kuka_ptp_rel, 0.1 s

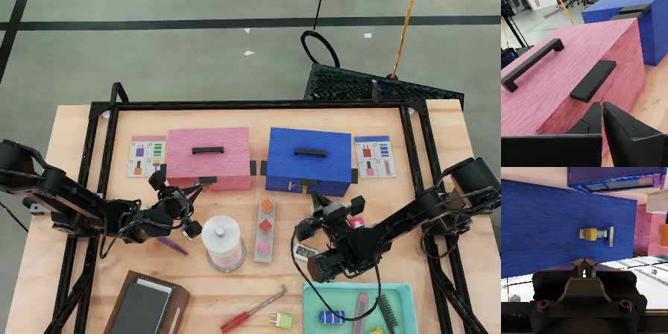R joints 23 107 43 -16 77 78, 51 -136 88, 89 41 -21, -42 91 -2, 0. L joints -13 86 15 40 -55 -6, 69 156 92, 68 -67 -32, -74 -59 -33, 0. Camera -304 13 1033, 42 1 -91, 0 -100 -1

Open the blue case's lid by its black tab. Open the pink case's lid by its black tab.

R: PTP_REL {A1 -0.89, A2 -0.22, A3 -1.15, A4 4.33, A5 -0.25, A6 -3.08}
L: PTP_REL {A1 1.57, A2 1.32, A3 0.30, A4 2.03, A5 1.27, A6 0.86}
